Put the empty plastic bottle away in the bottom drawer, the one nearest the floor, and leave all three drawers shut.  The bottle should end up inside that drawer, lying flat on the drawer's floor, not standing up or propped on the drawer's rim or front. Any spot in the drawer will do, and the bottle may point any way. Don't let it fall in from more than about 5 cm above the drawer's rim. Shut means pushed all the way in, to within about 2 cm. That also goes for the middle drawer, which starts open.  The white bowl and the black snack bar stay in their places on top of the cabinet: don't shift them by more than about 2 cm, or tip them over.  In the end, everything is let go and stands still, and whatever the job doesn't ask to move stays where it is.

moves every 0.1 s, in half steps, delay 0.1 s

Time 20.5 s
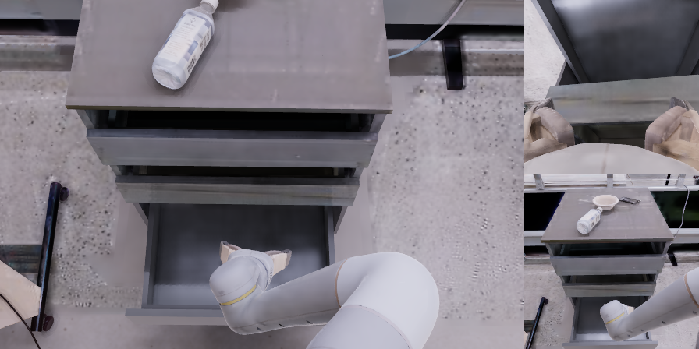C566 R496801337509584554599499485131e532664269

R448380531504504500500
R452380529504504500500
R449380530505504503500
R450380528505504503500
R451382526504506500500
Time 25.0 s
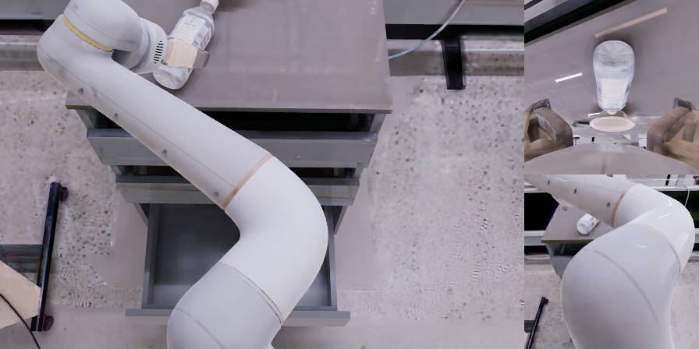C566 R459702397521582553593499464134e497659282

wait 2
R502522515
R503544533
R511562540
R517566541
R516544527
R517538522
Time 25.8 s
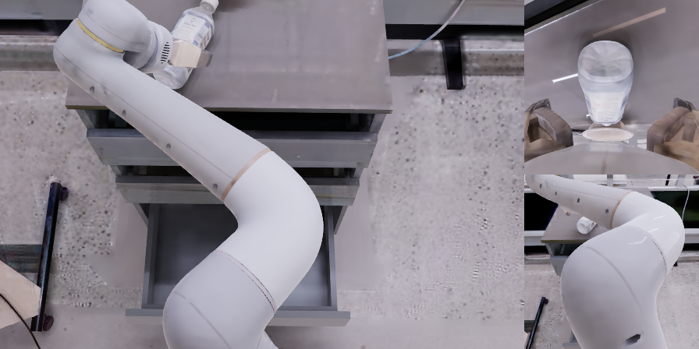C566 R459712405520582553594500465134e496662286

R516540527
R516538524
R513528517
R508514510500502500460
R509506505500502500460
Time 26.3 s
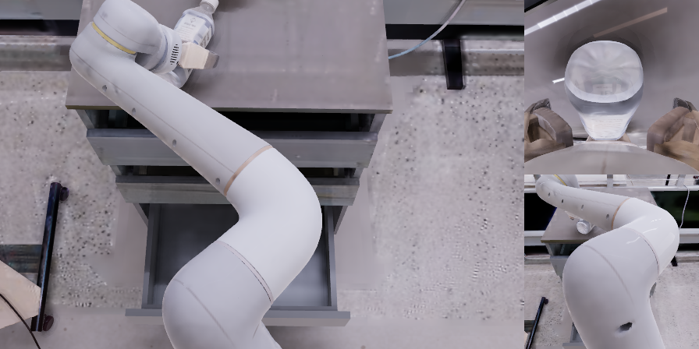C566 R461720409520582553594500465128e495665289

R505500503500502500460
R505500503500502500460
R503502502500502500460
R504502500500502500460
R503502499501500498460
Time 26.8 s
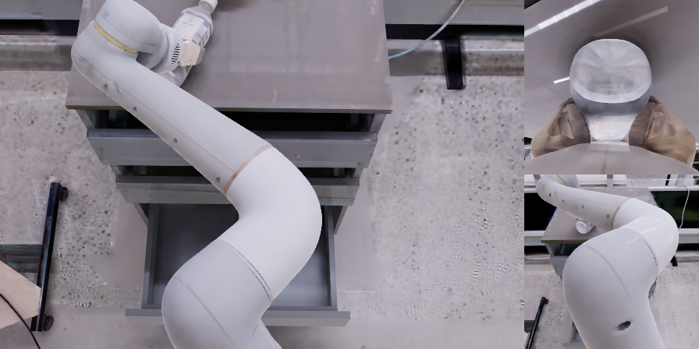C566 R462720410521582553593500464060e495665290

R502502501500500500460
R500502500500500500460
R500502500500500500460
R501476491
R501454484
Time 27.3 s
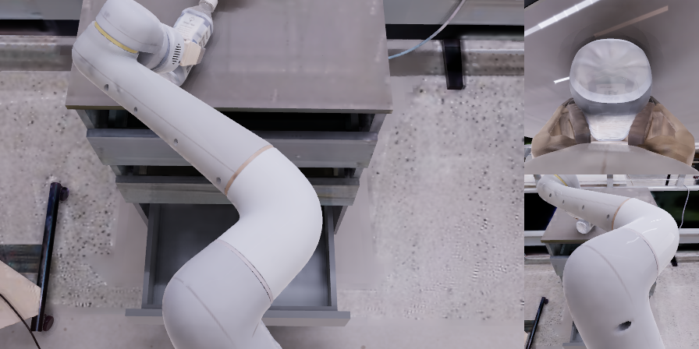C566 R463720410521582553593499463059e496665289

R496438469
R496436457
R496434439
R496432427
R495454455e512470461
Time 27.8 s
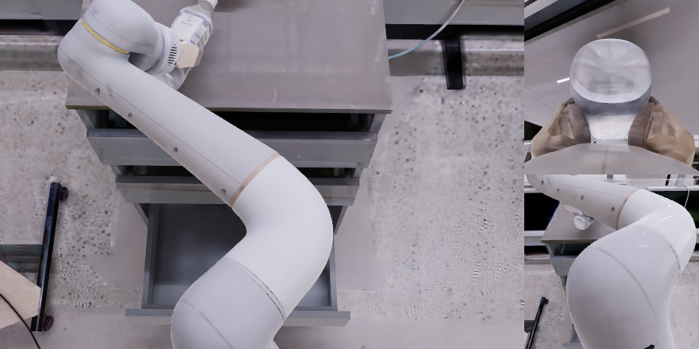C566 R463707399522583552593499463059e499660283

R495478485e500484481
R494494499
R494494499
R497494501
R497496501
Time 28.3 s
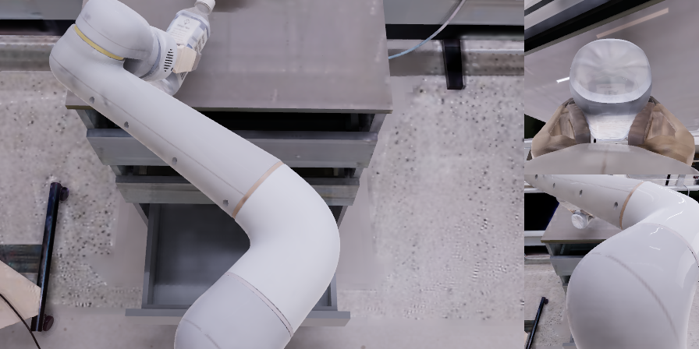C566 R463703395521582553593499463059e501656278

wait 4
R500502469
R500506439500496500490
R501504426
R507498455
R507498455500498500490
R504504439500496500490
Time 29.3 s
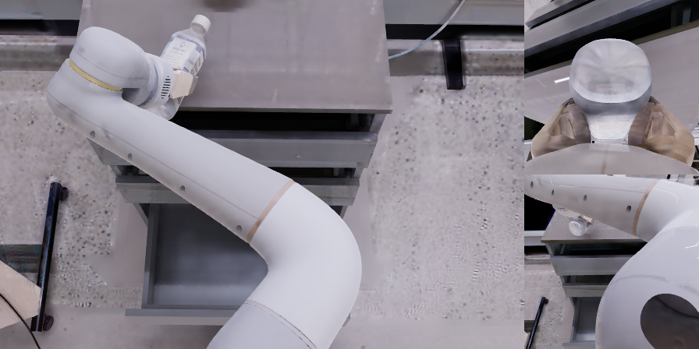C566 R462704383520582553594500466059e507652270

R507504427
R506500452
R504502451500496500490
R504508437
R507504427501496498490
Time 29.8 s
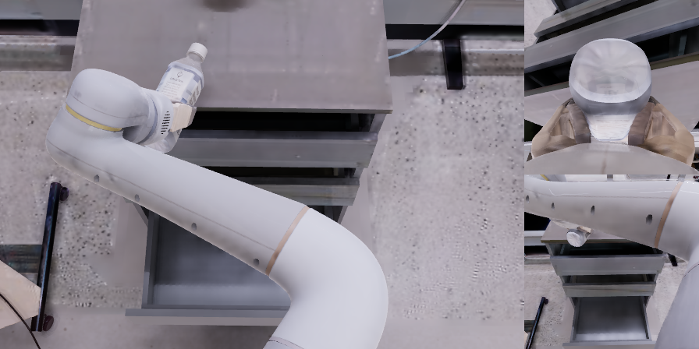C566 R462706368518583553595500469058e515649261

R506500452
R506502452
R506508438500498500490
R505506442
R506512445502496501490
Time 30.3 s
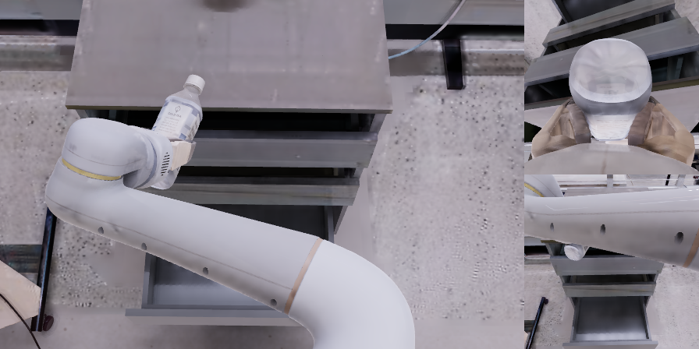C566 R463708353517582554596499471058e522648252

R507524436
R510514457
R511528471500496500490
R511550467500494500490
R513538475
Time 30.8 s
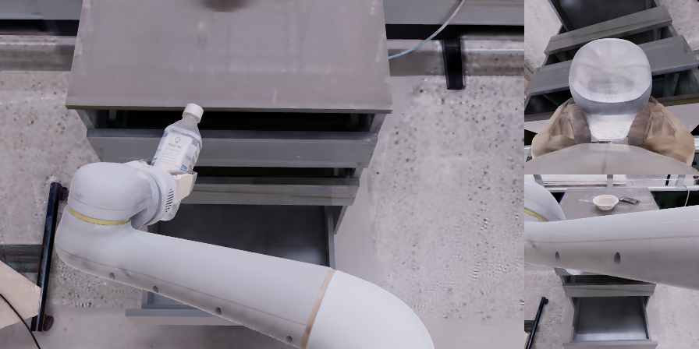C566 R463714342514582555597500475058e527647244

R513540487
R511560493500496500490
R513546494
R515546498
R512562500501498498490
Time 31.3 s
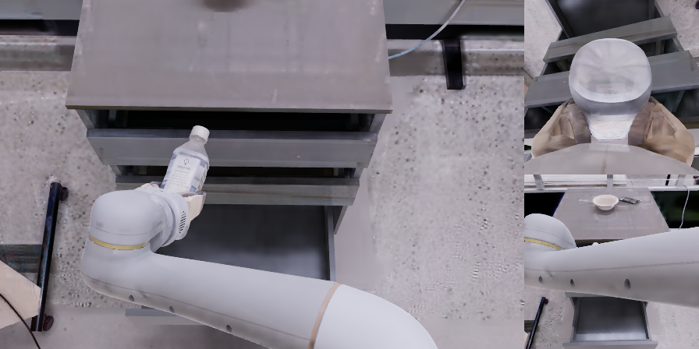C566 R465726339513582555597500477058e528647241

R517576499499496497490
R513548498
R514546499
R511562502500498500490
R516578501499496497490
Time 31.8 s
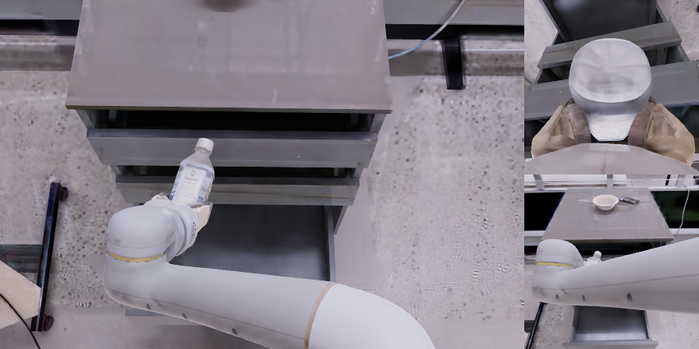C566 R467739339511582556598501479058e527647243

R513552498
R513552498499498497490
R512564500498496499490
R518578497
R513552498
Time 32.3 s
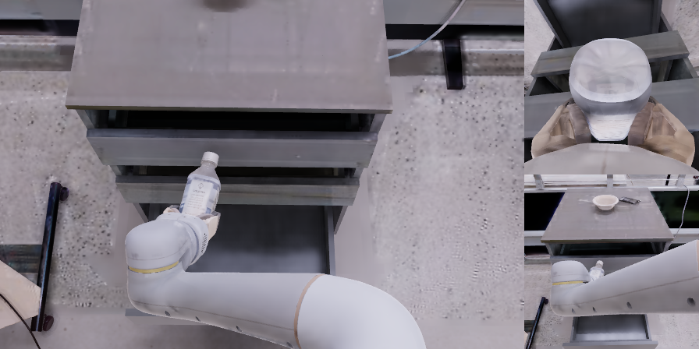C566 R470755339510582556598501482058e524647247

R513554498499496497490
R512566500
R518578497498496499490
R512554496
R515554498
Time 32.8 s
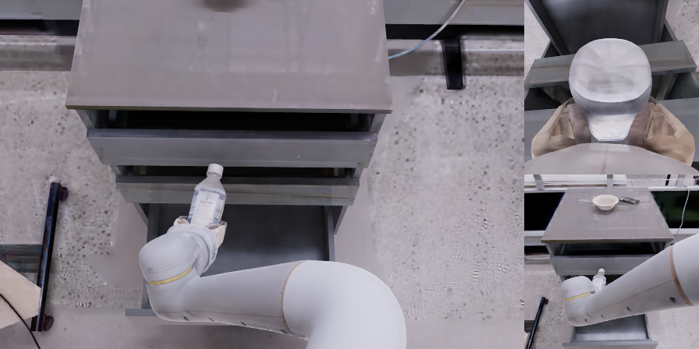C566 R472769339508582557599501485058e520649254

R513566498499496497490
R517580496498494496490
R512554496
R514554497
R513566498500498500490
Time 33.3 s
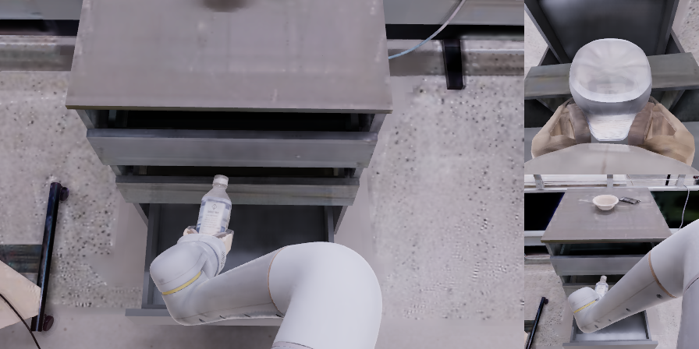C566 R474783340507582557599500488058e515652263

R518582494497496498490
R516556493
R515556495497498498490
R513566498500496500490
R519582493
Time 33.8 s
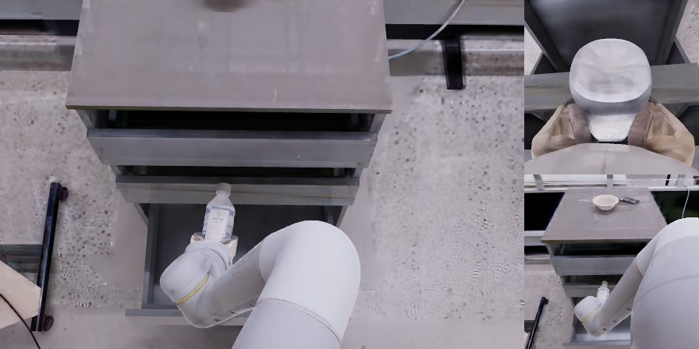C566 R476797340505582558600501491058e510657274

R517556492
R516556493497498498490
R514566499498496499490
R518582494497496498490
R515556495
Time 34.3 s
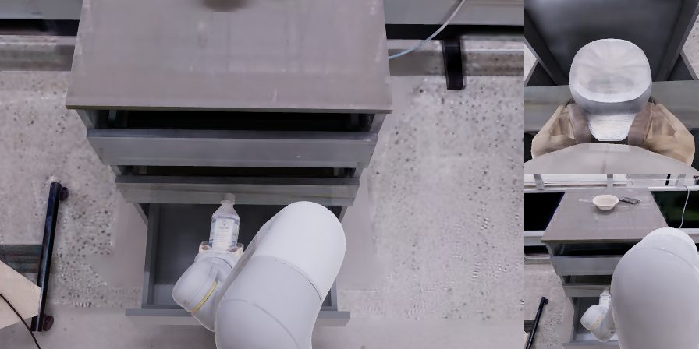C566 R478813340503582557600500494058e507667287

R516556493498498499490
R513564498
R519582493498498499490
R513556494
R516558493497500498490
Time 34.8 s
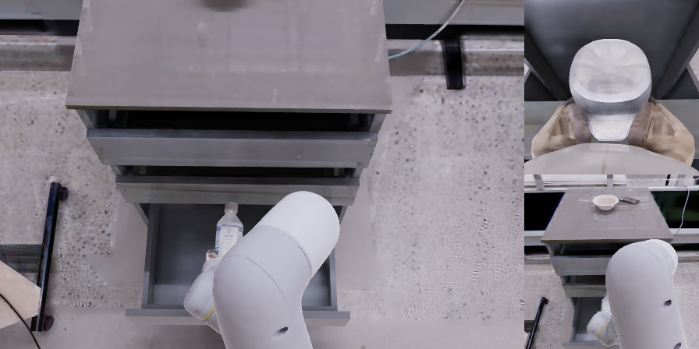C566 R480827340502582557600500497058e506680299

R514566499500498500490
R518580494497498501490
R517556492
R516554493498498499490
R514564499
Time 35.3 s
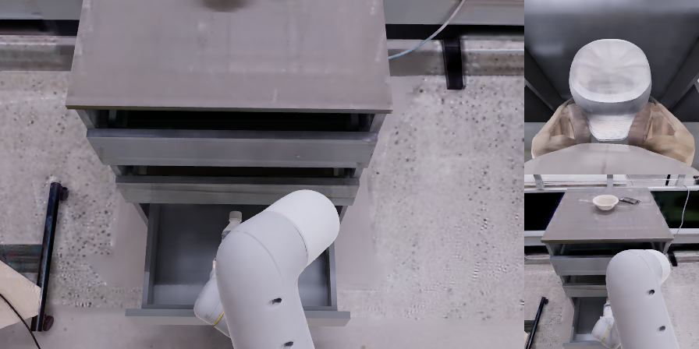C566 R482841340500582557600500500058e507694308

R520574494498498499490
R517576499
R515578507
R511550502
R509548508
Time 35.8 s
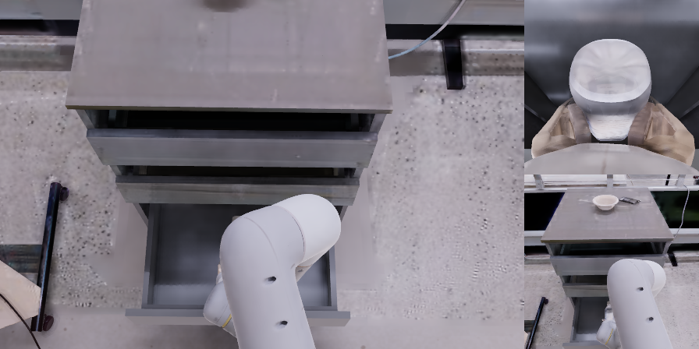C566 R484857341499582557600500501058e508710315

R506558525
R505550515
R506554506
R502566508
R504552500
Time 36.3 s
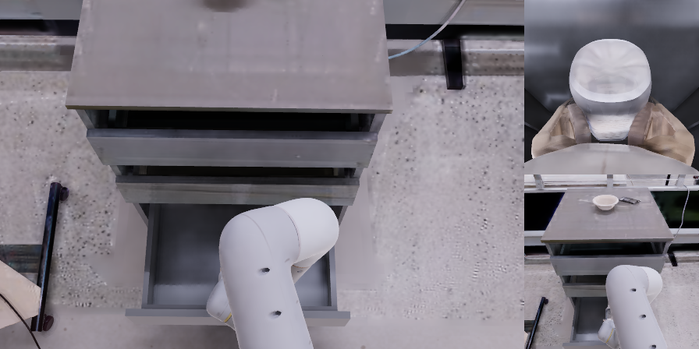C566 R485869346499582558600500501058e507721318

R506550494
R502552497
R504556493
R504546493
R506534494
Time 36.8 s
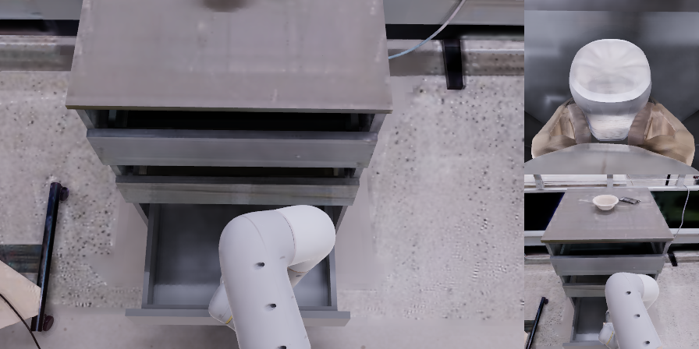C566 R485881346499582557600500501058e507733321

R505526496
R502522497
R502520497
R502518497
R502514497
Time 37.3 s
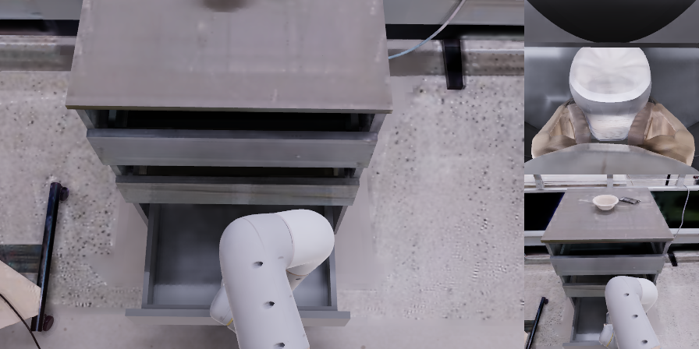C566 R485887346499582557600500501058e507739321

R502514497
R501514498
R501514498
R501510498
R502506497500498500540
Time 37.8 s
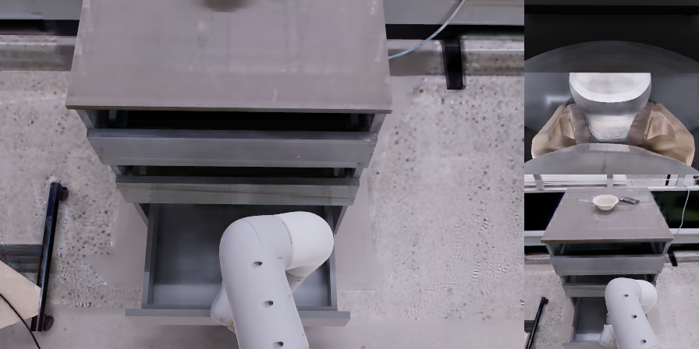C566 R485890346499582557600500501058e506742322

R499504497500498500540
R502502497498500499540
R502502497498500499529
R501502498500500500515
R501502498500500500506
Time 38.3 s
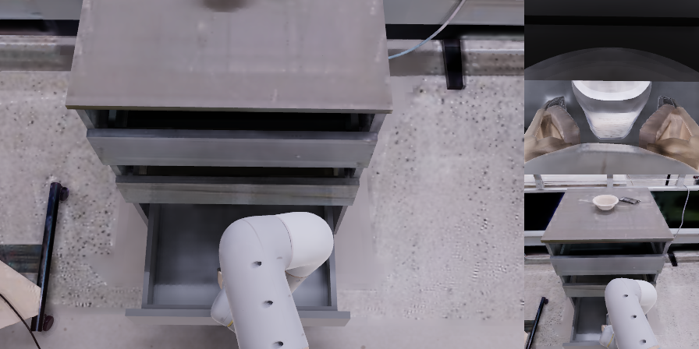C566 R485890346499582557600500502108e507742322

hold
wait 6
R500462474
R499424448
R497406437
R498404435
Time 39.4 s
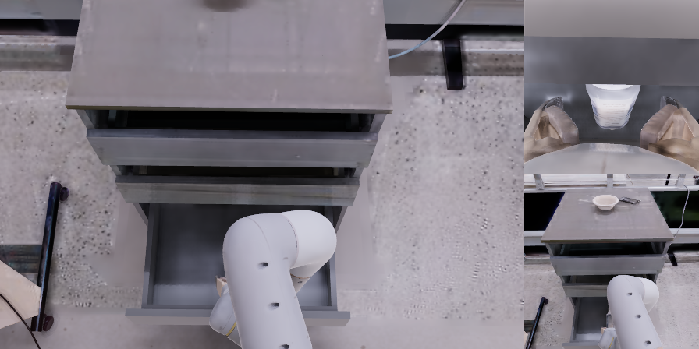C566 R486882338500583556600499501111e508736321

R498414431503498502500
R499422433
R499448433
R498462435502500501500
R499478445
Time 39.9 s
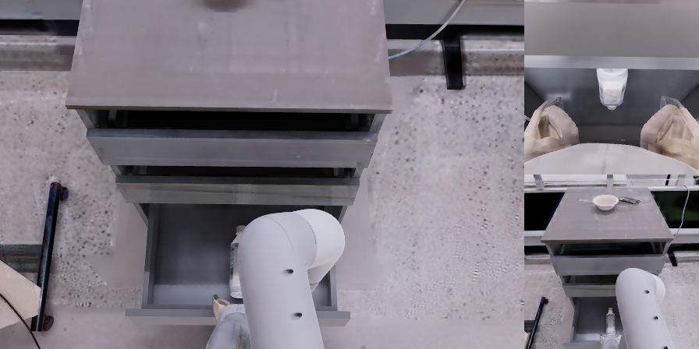C566 R486864320499581558600499502111e513726317

R499490441502500501500
R500496432
R499504436
R499506448
R499508448500500500500
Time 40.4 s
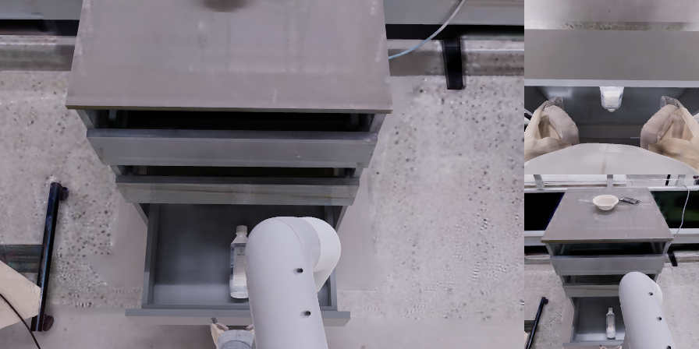C566 R486861306499580559600500501111e514734317

R500522446
R500536451500500500500
R501548468e513582498
R498556480e515574495
R505560491500502500500
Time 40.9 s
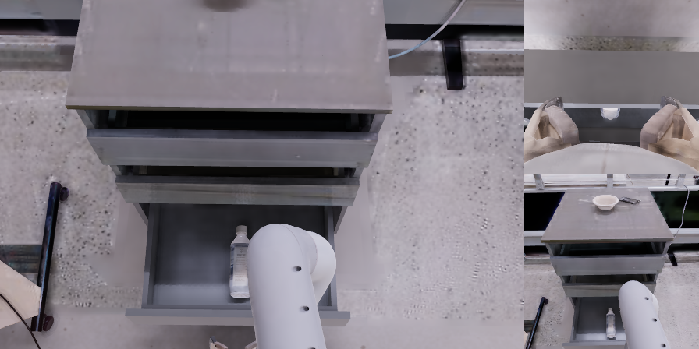C566 R486868297499580561600500502111e515750318

R504562498
R501558510
R501548522e510528495
R499530537e519502495
R504516547
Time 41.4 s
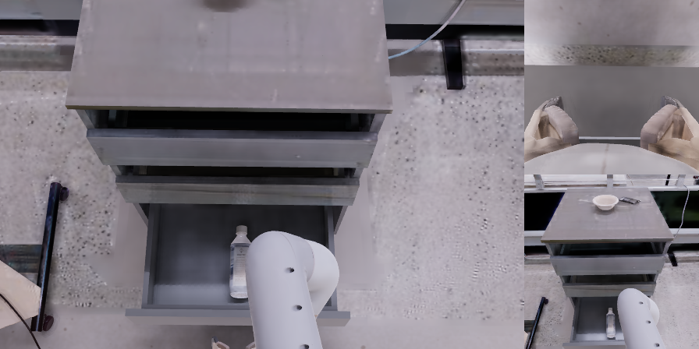C566 R486882300499580560600500502111e515760318

R501504555
R499498558
R497496566
R496496575
R495492591507498500500
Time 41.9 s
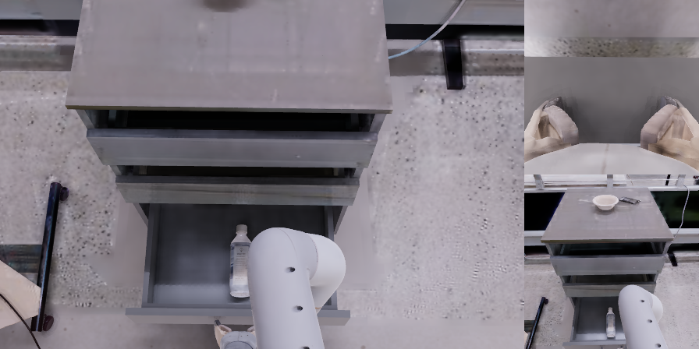C566 R486884311499581559600500501111e517753318

R496490594507500500500
R497490589
R496490561
R496490563
R496496568e502474501
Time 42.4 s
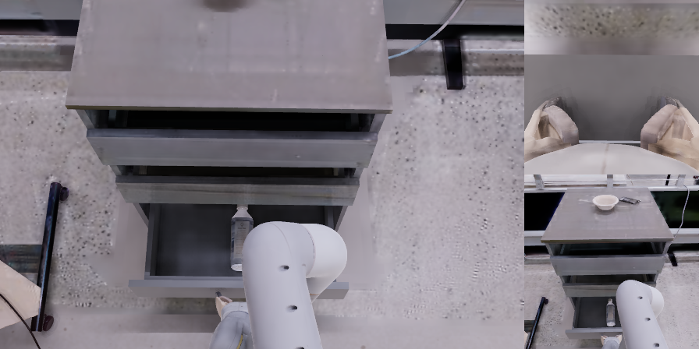C566 R486884329500580560600500501111e515745319

R497494585e500474500
R497490566
R496490563
R496496568
R498492583
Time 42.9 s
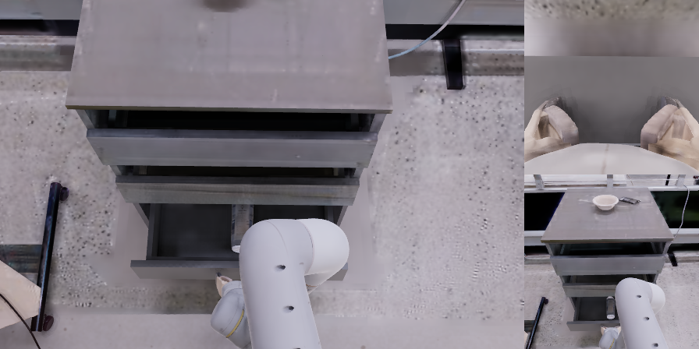C566 R486885343500580560600500501111e514741319

R497488566
R496490563
R496496568
R497494578
R496490563
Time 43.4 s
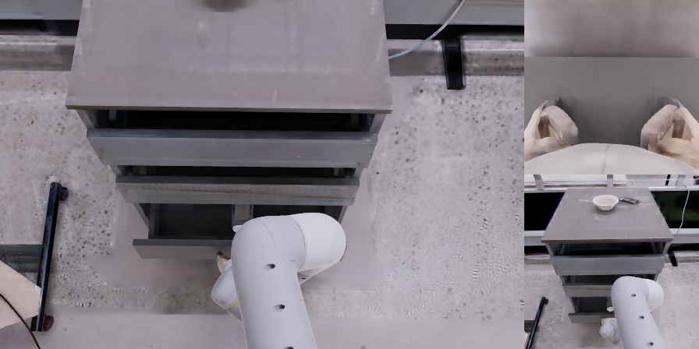C566 R486885358500580560600500501111e512738320

R496490552
R496494545
R496494545
R496494540
R496496530
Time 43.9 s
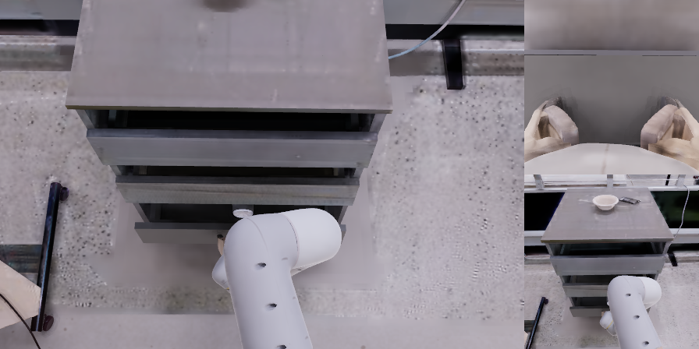C566 R486884369500580560600500501111e509737321

R497496524
R496496521
R496496518
R496496518
R497496517e506500499
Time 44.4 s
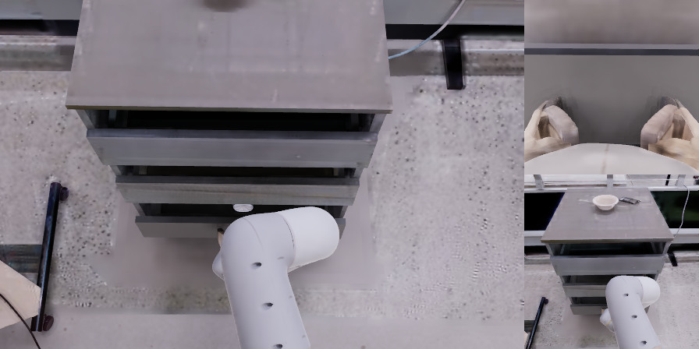C566 R486884373500580561600500501111e508737321

R497496517e506500499
R498496515
R497496512
R498496508
R499496506
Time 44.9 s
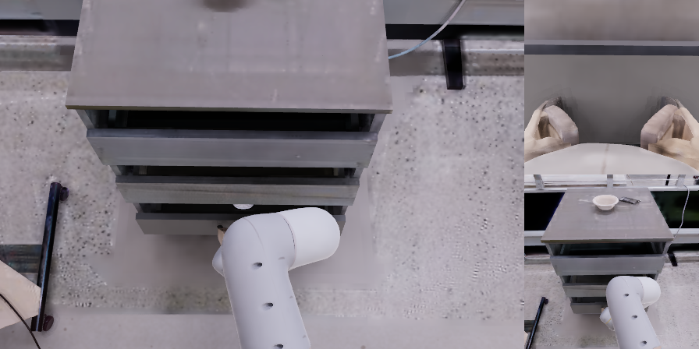C566 R485884375500580561600500501111e508738321

R499496506
R499496506
R499496506
R497496505
R498496503
R498498503
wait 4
R500472462
R501444426
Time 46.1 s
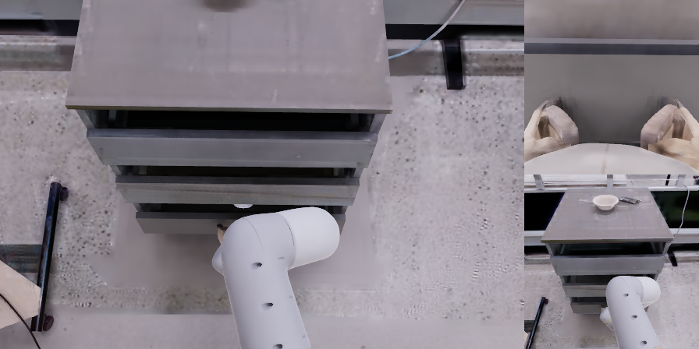C566 R485882375500579561600499501111e509736321

R503434403
R506432403
R503462441
R504490479
R505504491
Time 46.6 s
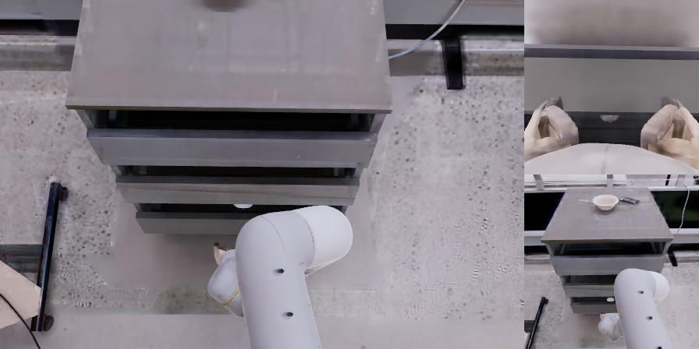C566 R485869359499578562600499502111e514725318

R504506490
R504506490
R504506490e511504497
R504506493
R505504496
R500502496
hold
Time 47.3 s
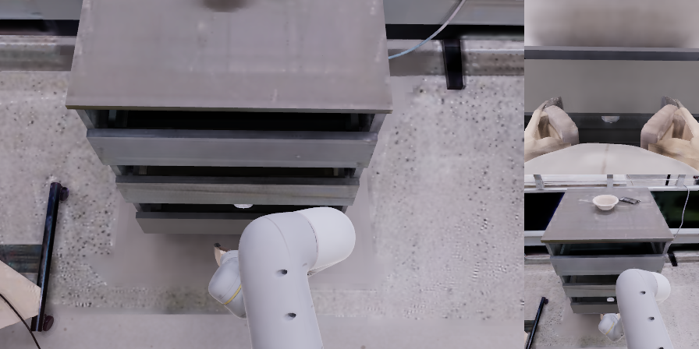C566 R485869358500579561600500501111e515725317

hold
hold
hold
hold
hold
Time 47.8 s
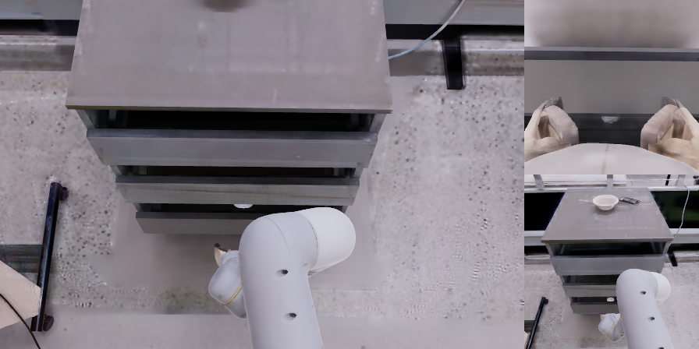C566 R485869358500579561600500501111e515725317

hold
hold
hold
hold
hold
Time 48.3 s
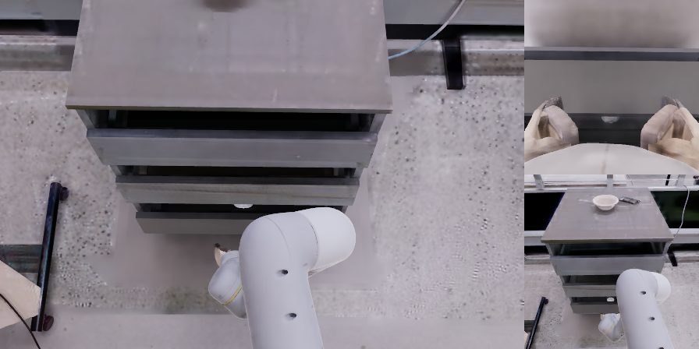C566 R485869358500579561600500501111e515725317

done
